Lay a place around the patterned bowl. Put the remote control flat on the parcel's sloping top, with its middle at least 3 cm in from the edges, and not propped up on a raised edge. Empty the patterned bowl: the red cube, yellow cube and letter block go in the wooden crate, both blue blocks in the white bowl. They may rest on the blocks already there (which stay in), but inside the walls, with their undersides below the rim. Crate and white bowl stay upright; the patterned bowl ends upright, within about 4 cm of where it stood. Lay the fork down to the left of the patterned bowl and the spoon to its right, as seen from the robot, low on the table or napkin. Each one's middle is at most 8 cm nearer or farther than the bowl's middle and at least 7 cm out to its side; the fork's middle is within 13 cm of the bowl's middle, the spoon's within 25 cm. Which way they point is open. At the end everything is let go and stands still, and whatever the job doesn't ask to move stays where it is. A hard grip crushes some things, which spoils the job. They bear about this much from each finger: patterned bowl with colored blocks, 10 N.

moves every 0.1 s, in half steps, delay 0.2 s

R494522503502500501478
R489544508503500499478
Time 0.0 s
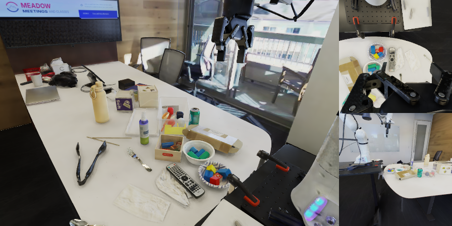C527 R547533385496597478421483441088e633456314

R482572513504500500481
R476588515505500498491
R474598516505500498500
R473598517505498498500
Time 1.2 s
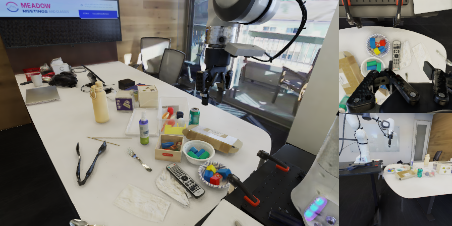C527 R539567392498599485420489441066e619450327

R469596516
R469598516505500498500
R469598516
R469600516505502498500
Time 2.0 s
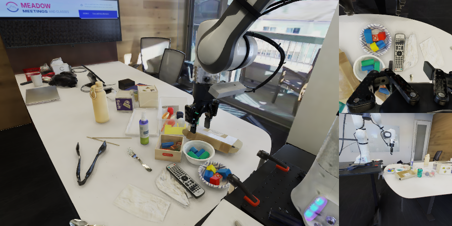C527 R533595396498600490420492440066e599450346

R464598522505502498500
R464600522505502498500
R464600522505502498500
R465602524505502498500
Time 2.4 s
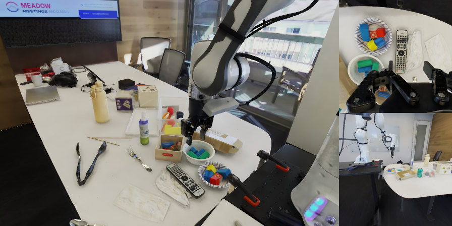C527 R530609398498600493420494440066e588455357

R466602525508502497500
R467602528508502497500
R473576522505502498500
R475568521
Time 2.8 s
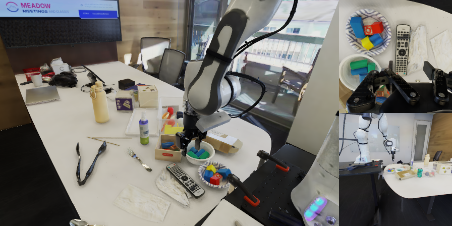C527 R527623400499600495420496440066e576462367

R477558522505502498500
R479552523507502499500
R481544519507502499500
R483538516
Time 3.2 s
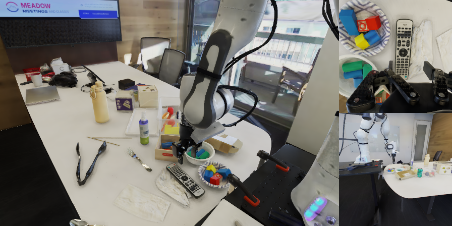C527 R524633402500600496420498440066e568470372

R485532515
R487528516
R490524515
R490522515
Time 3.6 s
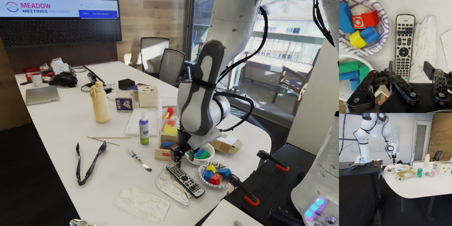C527 R523639403500600498420498440066e563474374

R489522512
R489522512
R492516511
R493510510
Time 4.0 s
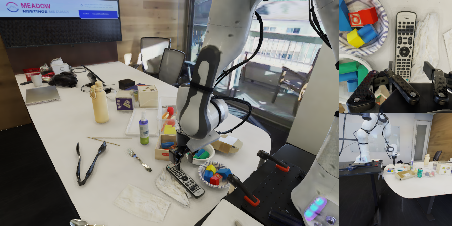C527 R522642403500600498420499440066e561477376

R493504510
R494502508
R495500509
R496500507
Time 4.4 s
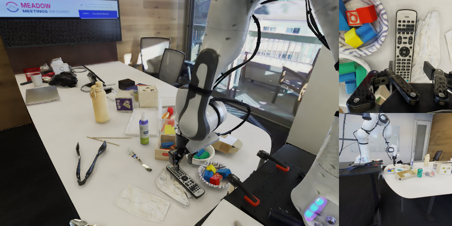C527 R521643404500600498420499440066e560479377

R498500504
hold
hold
hold
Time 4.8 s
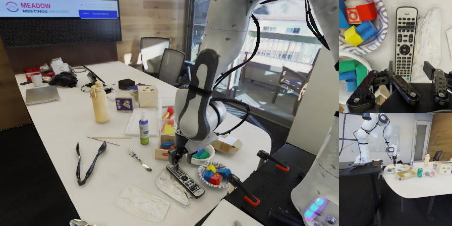C527 R521643405500600499420499441066e560479376

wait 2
R502516501
R502532501
R502548501503500499500
R502558501
R500548500
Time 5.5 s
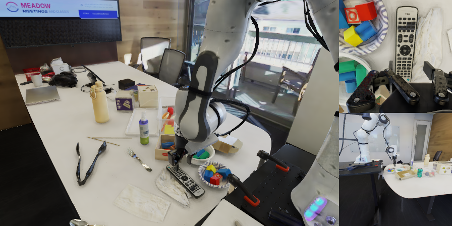C527 R521645405500600500420500441066e559480377

R497544501
R496538503
R496534503
R496526503
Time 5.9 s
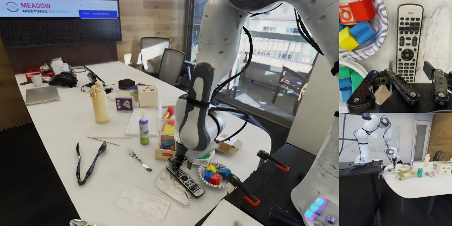C527 R522652404500600500420500440066e555486378

R496522503
R497520501
R497520501
R497520501
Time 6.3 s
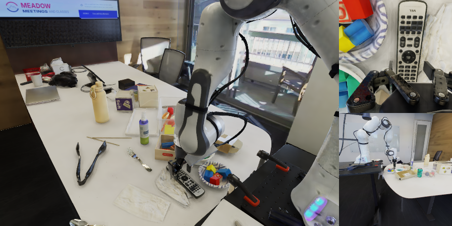C527 R521656405500600501420501440066e553490380

R499522502
R497516501
R500510500
R498504499
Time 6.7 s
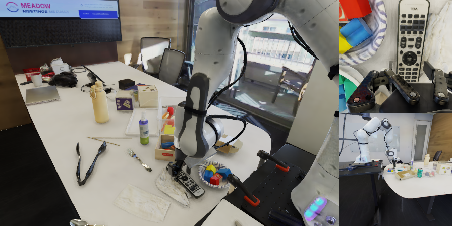C527 R521659405500600501420501440066e552492381

hold
hold
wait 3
R500500500499500502460
R500500500499500502460
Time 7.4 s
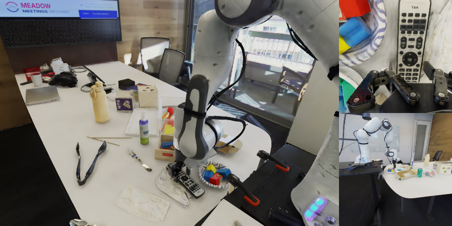C527 R521660405500600501420501440066e551493381

R501500498497500501460
R501500498498500499460
R501500498498500499460
R501500498498500499460
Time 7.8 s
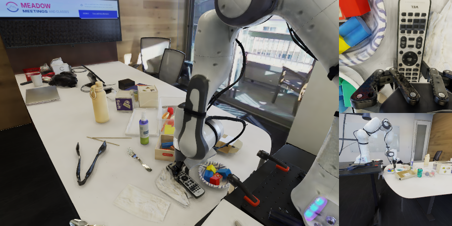C527 R521660405500600501420501440051e551493381

R501500498498500499460
hold
hold
hold
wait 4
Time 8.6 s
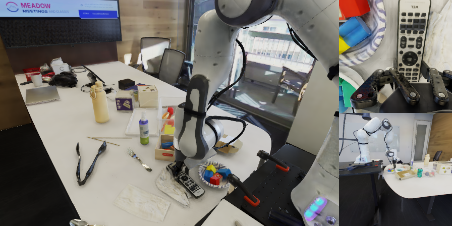C527 R521660405500600501420500441051e552493381

hold
R501476498
R501454498
R503424499
R504398502
R510380503
R519370503
R528370508
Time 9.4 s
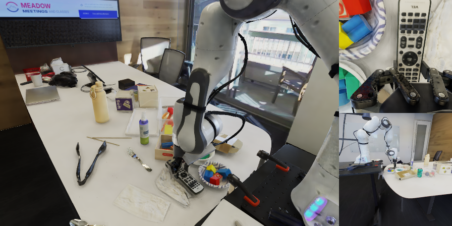C527 R520654406500600500419500441051e554488379

R533374510
R542380519
R547388527
R557400539501492503490
